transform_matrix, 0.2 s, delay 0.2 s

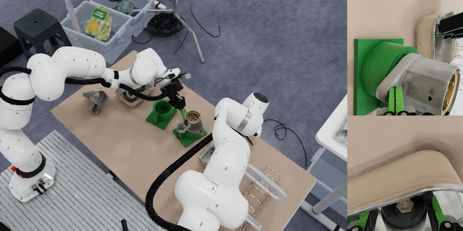R 621 -235 27, -32 14 -94, -40 -92 0, 61. L 621 3 92, -9 -75 -65, -8 -64 76, 0. Camera -37 -475 1303, 42 35 -83, 64 -77 0
right matrix: 0.856 -0.403 -0.324 0.621 -0.377 -0.915 0.143 -0.235 -0.354 0.000 -0.935 0.027; gripper: 0.061
left matrix: 0.992 -0.083 -0.093 0.621 -0.124 -0.644 -0.755 0.003 0.003 0.761 -0.649 0.092; gripper: 0.000

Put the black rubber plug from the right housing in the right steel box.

right matrix: 0.866 -0.396 -0.304 0.615 -0.374 -0.918 0.130 -0.219 -0.330 0.001 -0.944 0.109; gripper: 0.034
left matrix: 0.992 -0.083 -0.092 0.621 -0.124 -0.649 -0.751 0.003 0.003 0.756 -0.654 0.083
